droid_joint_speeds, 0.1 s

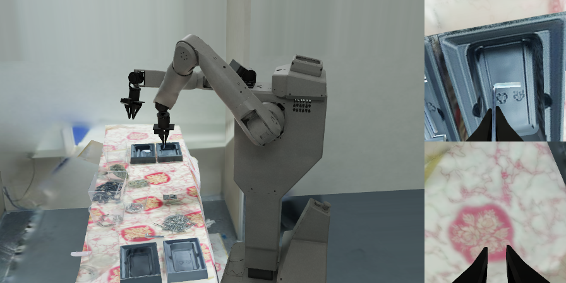R joints -96 -43 90 68 -13 -33 83, 752 -253 127, 12 19 -97, 98 -15 9, 18. L joints -40 181 35 -102 115 35 25, 512 -75 61, 2 -10 -99, -98 -20 0, 4. Torso joints -518. Base. Head 22 56. Camera -176 2013 866, 20 -92 -34, -98 -21 0

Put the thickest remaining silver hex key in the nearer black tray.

[0.00, 0.00, 0.00, 0.00, 0.00, 0.00, 0.00, 0.80, -0.08, 0.04, -0.03, 0.00, 0.01, -0.07, -0.10, 0.99, 0.000, 0.000, 0.000, 0.00, 0.00, 0.00]
